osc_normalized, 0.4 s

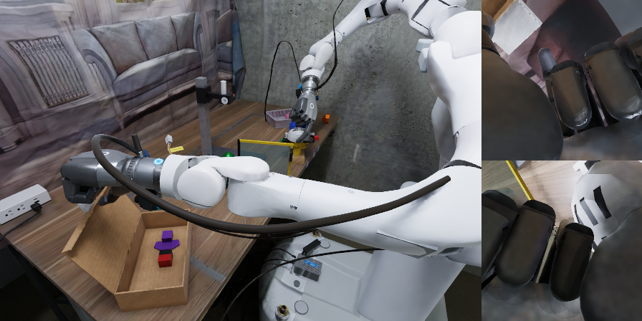R 378 -105 118, 45 19 -87, 37 -93 0, 69, tips -52 -122 237, -51 -209 237, -13 -141 136, 7 -140 130, 21 -146 122. L 568 626 224, 46 34 -82, 66 49 57, 47, tips -65 142 221, -64 199 221, -25 149 130, -6 151 126, 10 156 118. Camera 98 807 546, 44 -74 -51, -86 -51 0

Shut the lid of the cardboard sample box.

[0.002, 0.001, 0.001, 0.001, -0.003, -0.002, -0.33, 0.000, 0.000, 0.000, 0.000, 0.000, 0.000, 0.000, 0.000, 0.000, 0.000, 0.000, 0.000, 0.000, 0.000, 0.000, -0.067, -0.021, -0.140, 0.002, -0.004, -0.001, -0.05, 0.000, 0.000, 0.000, 0.000, 0.000, 0.000, 0.000, 0.000, 0.000, 0.000, 0.000, 0.000, 0.000, 0.000, 0.000]
